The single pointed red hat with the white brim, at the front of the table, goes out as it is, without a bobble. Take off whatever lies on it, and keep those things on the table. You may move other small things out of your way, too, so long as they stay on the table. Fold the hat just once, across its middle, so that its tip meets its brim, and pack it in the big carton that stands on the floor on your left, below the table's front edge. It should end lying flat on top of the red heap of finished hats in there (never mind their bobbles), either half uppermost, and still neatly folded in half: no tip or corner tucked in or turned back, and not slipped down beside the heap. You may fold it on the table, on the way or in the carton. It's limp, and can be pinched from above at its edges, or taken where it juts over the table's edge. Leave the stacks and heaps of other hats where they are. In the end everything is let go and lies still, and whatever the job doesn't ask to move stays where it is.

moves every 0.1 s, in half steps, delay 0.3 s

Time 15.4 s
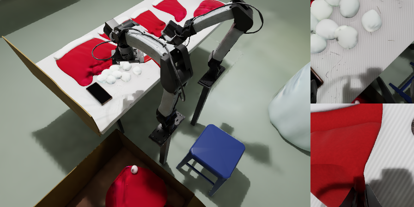C557 R511687461453583529574520564009 L467655409498592540600500506098

R519518530541510521493 L560526635513568496494
R524522521527508504493 L562524634513566496491
R530530513516506490493 L562524631513564496494
R526520508510504490493 L550518603511552494495
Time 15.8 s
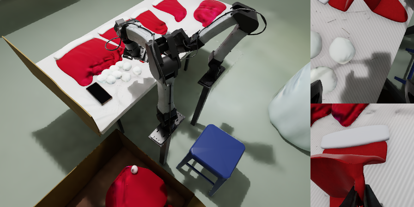C557 R506684466430551550568527568009 L478668431519592534593494463084

R518516504507504493493 L540512576510542496500
R517516503504502493493 L524498544510526496500
R517516503504502493493 L516492524508516497500
R514512503503502494493 L511490514507510496500
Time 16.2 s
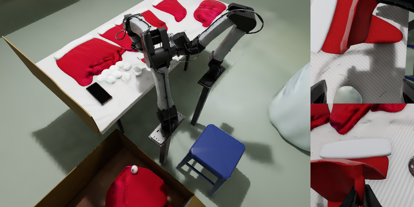C557 R507685467432550554570522568009 L485674448529591529579494440077

R510508501 L510490513506508497500
R504504501 L510492513504506496500
L511492511504506496500
L510496510504504496500
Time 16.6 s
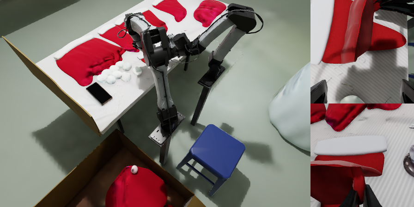C557 R509687467434551555571519568009 L486673450530591529576495436077

L509498506
L504500504
hold
hold
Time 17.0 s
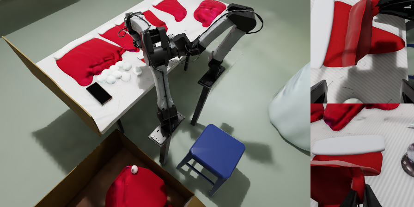C557 R509687468434551556571519567009 L487673451532590530575495434077

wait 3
R500500500500500500517
R500500500500500500517
R499500499500500500513
hold
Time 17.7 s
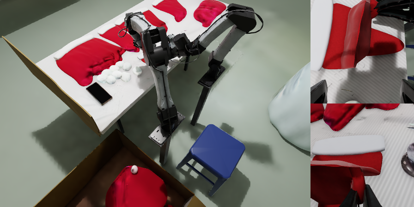C557 R509687468434551556571519567010 L487673451533589530575494434077

hold
hold
R511490491493498496500 L506502511499506501500
R521484481487496490500 L513504521499512501500
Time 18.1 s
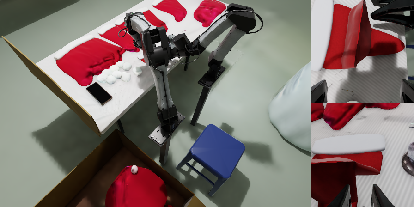C557 R510688467434551555571518568024 L487673451533589530575495434077

R542456497479496485500 L526514534497520500500
R548428517473496485500 L533524538497526500500
R554410556476498487500 L534544537499522499500
R557412579482494487500 L537560531499518499500
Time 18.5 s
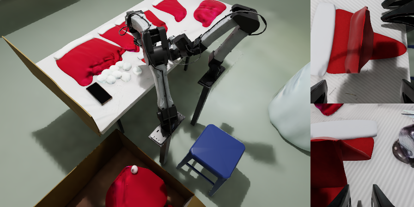C557 R516691466441561553573512568024 L488672455534589530573496431077

R566426590484490482500 L534572525499510499500
R568432590484484479500 L534580517
R563432587487480479500 L531578500491500497500
R558436586489478480500 L525572491487498496500
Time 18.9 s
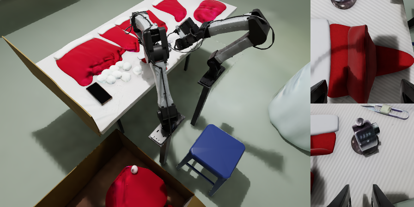C557 R534681479460579546581507558024 L494680464536589528564498423077

R539446566494478486500 L514548486489496497500
R521454549499480493500 L506528483491496497500
R504466524501482499500 L501512482491496497488
R496472513501488504500 L500504483491496497488
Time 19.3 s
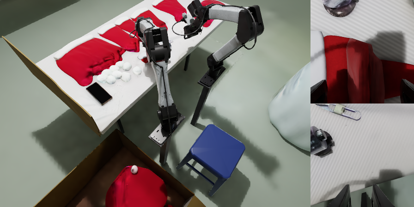C557 R548675494473589537582501558024 L499689466537589527562498422077

R492478506503492506500 L500496486493496499476
R492478506501496507500 L499490487493496499481
R493478507501496507500 L497484492496496499471
R493478507501498507500 L497480494497498500480
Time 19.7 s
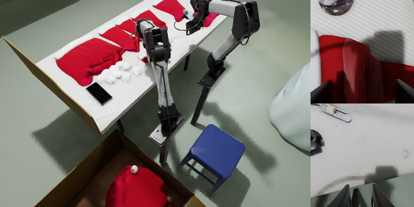C557 R550673496474590535578498563024 L499689465537589526562497422060

R493482504501498507500 L497484494497498500464
R496490501 L496488496499498499473
R499496499 L497492494499498499488
L497494494497498500491
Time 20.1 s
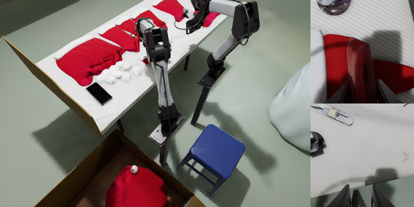C557 R549671497471589536577499564024 L499687465538589525563495422013

L497496494497498500491
L497496494497498500491
L497498494
L499498496
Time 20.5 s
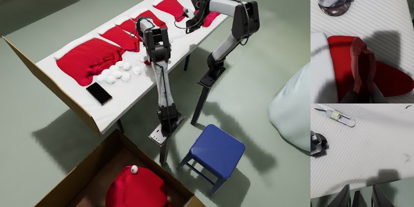C557 R548671496470589535577501564024 L499687465538589525563495422010

L497498497
L496498499
L496498499
hold
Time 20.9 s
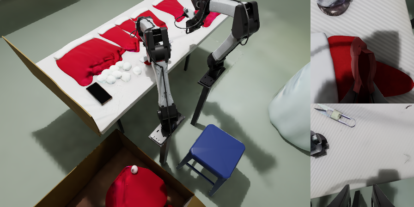C557 R548671496470589535577501564024 L499686464538589524563495422010

hold
hold
hold
L503484497500498500508
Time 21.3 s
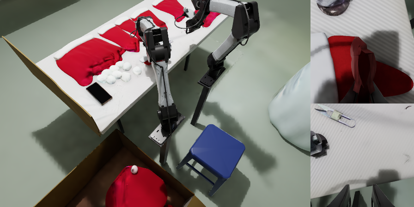C557 R548671496470589535577501564024 L499686464538590524563494422010

L506468491
L513436484500500497500
L517404480500500494508
L521378484506500494500
L524368487510500493500
L524384490511500494500
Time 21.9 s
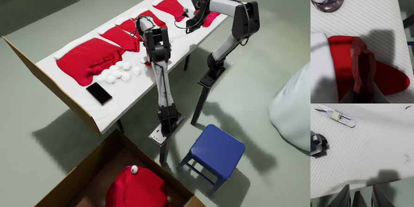C557 R548671496470589535577501564024 L500682460539590518563487424011

L525402494513502496500
L521434498510502496500
L517456500510502496500
L514470500508502497500
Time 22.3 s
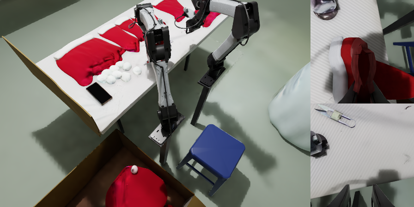C557 R548671496470589535577501564024 L502667458540590518564486424011

L514476497506502497500
L514476497506502497500
L514476497506502497500
L511476497506502497500
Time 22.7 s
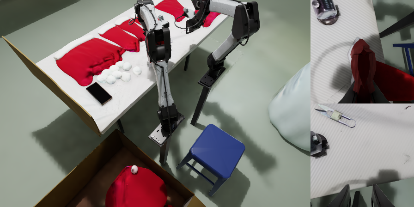C557 R549671496470589535577501564024 L503665458541589519564487424011

L508480497
L504486499
L503496500
hold
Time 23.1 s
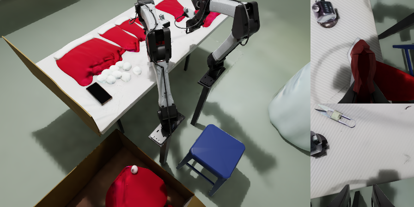C557 R549671496470589535577501564024 L504662458542588521563488424011

hold
hold
hold
L497502500500500500509
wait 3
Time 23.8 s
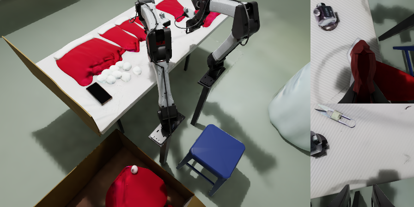C557 R549671496470589535577501564024 L504661458542588521563488423011

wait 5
R493496484507492501500
R487492470516482501500
R471484432534460505492
R456488400548440505492
R450486380558428507490
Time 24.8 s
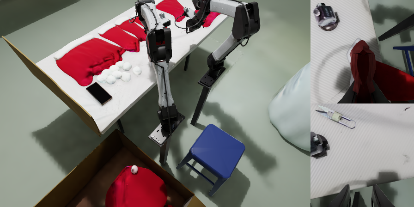C557 R548668495467586538576499566024 L504661458542588521563488423012

R448484379565424505494
R450490380566424504494
R453490383569426501500
R450502394561442498492
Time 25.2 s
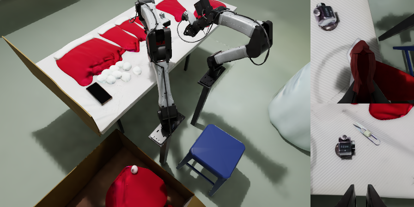C557 R540662480447570548552483584013 L504661458542588521563488423012

R444506408554456497494
R442522434537480494500
R439532454524498493500
R438548466514510489500
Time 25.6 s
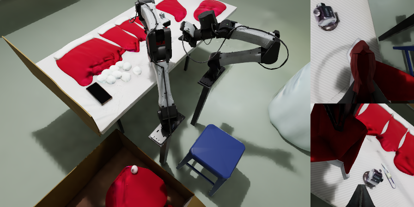C557 R527655454418546535510452587000 L504661458542588521563488423012

R440556469508514489500
R467566485501514487500
R491574497499514487500
R504578504496510487500
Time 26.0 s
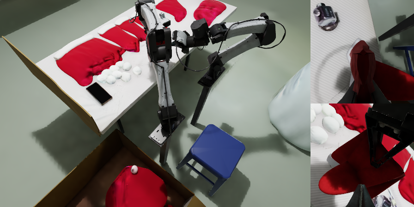C557 R516657445416543534504443582000 L504661458542588521563488423012

R506582503493506487500
R501586507491504483500
R499590510491502480500
R493586516490500479500
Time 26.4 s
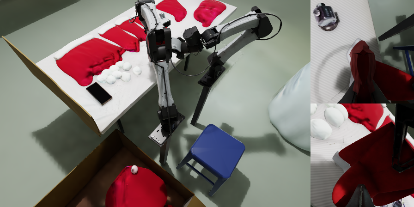C557 R513665444420547538505443582000 L504661458542588521563488423012

R490584518489498480500
R489576517489496480500
R493572513491492480500
R499554501493492484500
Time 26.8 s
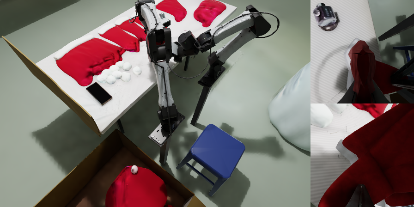C557 R511675447425554539504446584000 L504661458542588521563488423012

R504540493496492490500
R507530490497492492500
R507526493499494493500
R508528494499496493500
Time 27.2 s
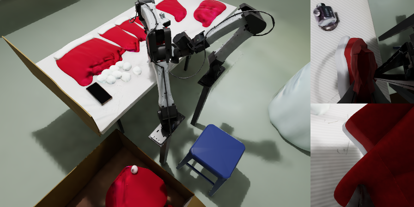C557 R508681450429560537501448586000 L504661458542588521563488423012

R510528496499498493500
R510524496499498493500
R506516497
R503508497
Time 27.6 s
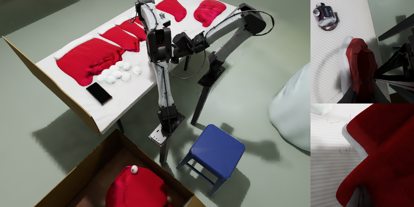C557 R508682450429561536499448586000 L504661458542588521563488423012

R501506499
hold
hold
hold
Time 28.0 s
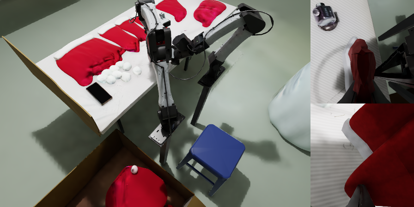C557 R509685449430563535498449586000 L504661458542588521563488423012

hold
R517492497
R534486491
R567476507490502501514
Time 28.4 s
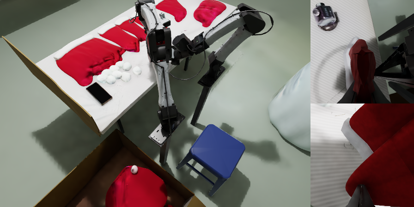C557 R509685449430563535497449586000 L504661458542588521563488423012

R584466521480504506508
R588466562459508507518
R581472589443506506512
R571476590434496505521
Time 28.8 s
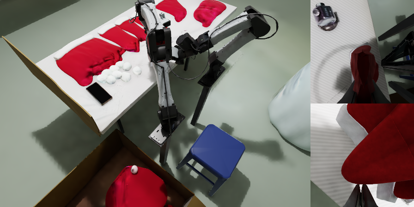C557 R518684451433566535497451587007 L504661458542588521563488423012

R546454573434480519514
R510442549452470529512
R492444534472468531506
R480448514493472527500
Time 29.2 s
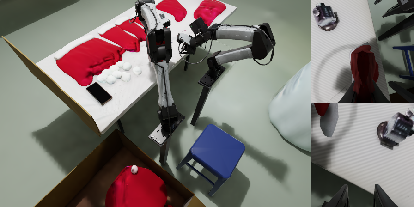C557 R541685472446581522519487597035 L504661458542588521563488423012

R479454510506480523500
R480462503507486516500
R486470503506490511500
R489472506506494508500
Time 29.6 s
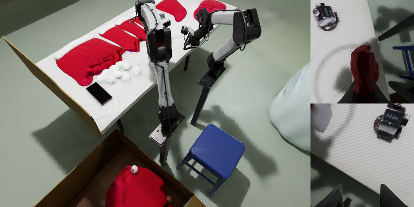C557 R542683476438579504511503599040 L504661458542588521563488423012

R490472507504496507500
R492478506503498506500
R496486504
R499494501
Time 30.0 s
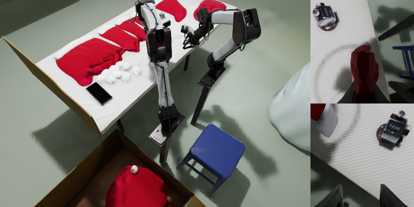C557 R541681476435576503506502600040 L504661458542588521563488423012

hold
hold
hold
hold
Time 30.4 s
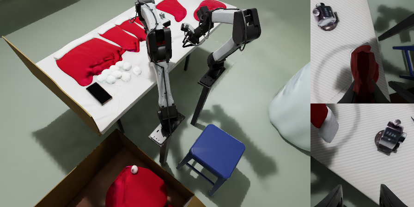C557 R540679476433575503506501600040 L504661458542588521563488423012

L494500483500494500500
L488500466500486500500
L474490424500470500500
L457472390504454501500
L441464360504440501500
L437468353503434503500
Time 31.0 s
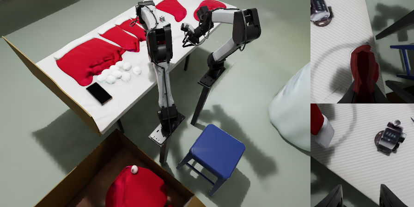C557 R540679476433575503506501600040 L505665454543588519564485425012

L437482350500430500500
L438494352497430500500
L438494352497428500500
L438492355497426500500
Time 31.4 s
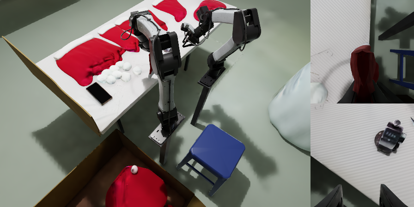C557 R540679476433575503506501600040 L495660428533588535586487450012

L440486353499420499500
L443486350499414499500
L444484352497406500500
L445482353497400500500
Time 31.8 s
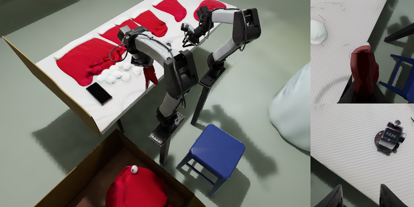C557 R540679476433575503506501600040 L486658405519588544598487484012

L448480359497396497500
L450480363497394497500
L451478365497394494500
L451474362497392497500
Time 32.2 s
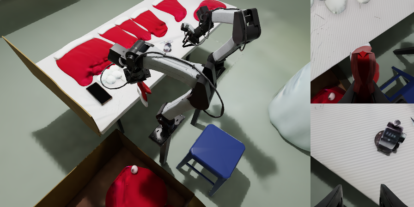C557 R540679476433575503506501600040 L476653376490588547589486544012

L455468357497392500500
L461468352496392501500
L481478346497392500500
L496490339499390499500
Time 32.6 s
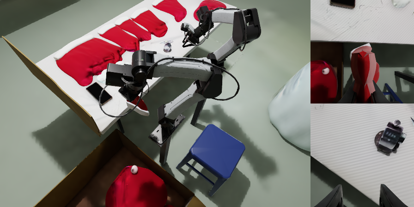C557 R540679476433575503506501600040 L470651355470588536553484583012

L516506336497390500500
L533516336496392499500
L549534340499392496500
L557546343504392493500
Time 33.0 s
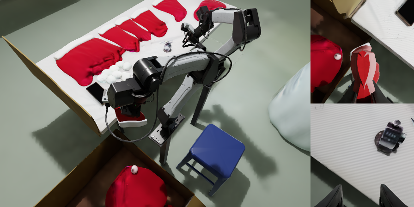C557 R540679476433575503506501600040 L468649330454588511495485599012

L544572355506398494500
L529596365507402496500
L502626404510418496500
L484644431511430494500
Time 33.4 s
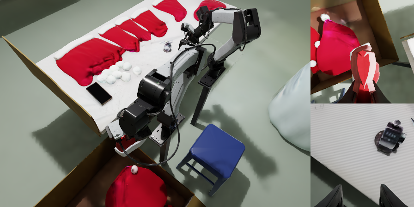C557 R540679476433575503506501600040 L474653303455587482441486580012

L469654458511444494500
L460656469510452493500
L457656475508454494500
L457656475507456493500
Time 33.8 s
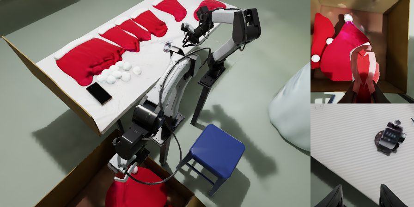C557 R540679476433575503506501600040 L470675286463587466415484551012

L457656475507456493500
L460656475504458493500
L460654475503458494500
L460654475503458494500
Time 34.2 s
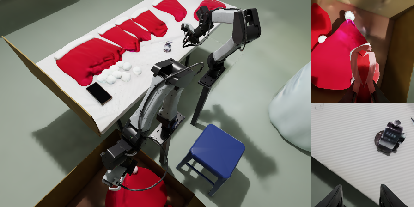C557 R540679476433575503506501600040 L459697282468587464409482538012

L456650471501460496500
L445638459496462499500
L456626462494468503500
L472620472494474506500
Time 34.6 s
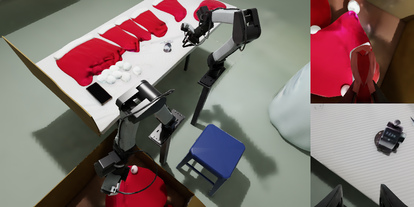C557 R540679476433575503506501600040 L451725280476590463404483522012

L491616480496482510500
L500616489497488511500
L507598496499492507500
L507578499501494504500
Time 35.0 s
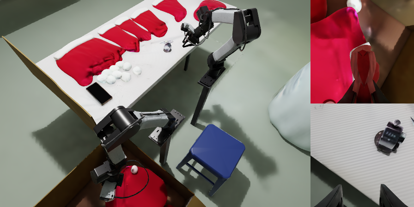C557 R540679476433575503506501600040 L443746275477588459403479510012

L503542494499494504500
L500518489497494503500
L501508487497494503500
L503508489
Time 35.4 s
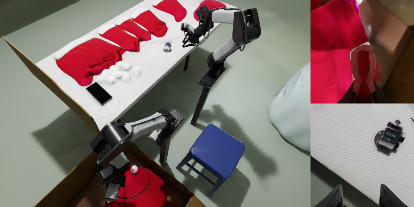C557 R540679476433575503506501600040 L443761277474588459404475508012

L504508490
L507508490
L508508491
L507504493
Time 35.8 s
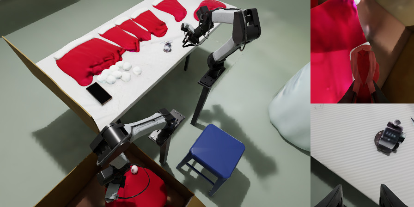C557 R540679476433575503506501600040 L442762276472587459404473508012

L504502496
L501500496
hold
hold
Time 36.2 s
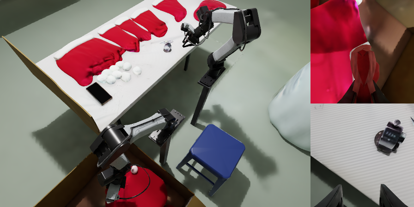C557 R540679476433575503506501600040 L443763275473587459404473507012

hold
hold
hold
hold
